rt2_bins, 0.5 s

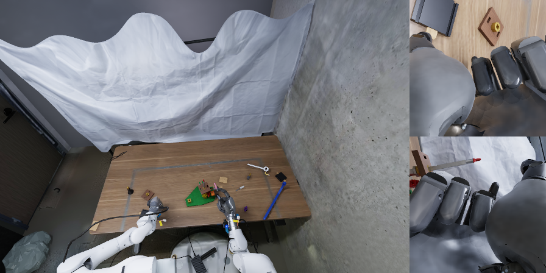R 387 -109 277, 38 78 50, -87 12 48, 43, tips -73 -140 221, -72 -192 222, -31 -144 124, -10 -148 121, 4 -150 111. L 408 326 55, 21 66 -72, 95 -32 -2, 74, tips -62 120 229, -62 208 230, -23 143 133, -4 147 129, 11 154 118. Camera -90 -40 1311, 67 -1 -75, -6 -100 -3

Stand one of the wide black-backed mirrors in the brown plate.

0 128 128 128 128 128 128 135 128 128 128 128 128 128 128 128 128 128 128 128 128 128 128 117 135 118 130 126 132 49 128 128 128 128 128 128 128 128 128 128 128 128 128 128 128
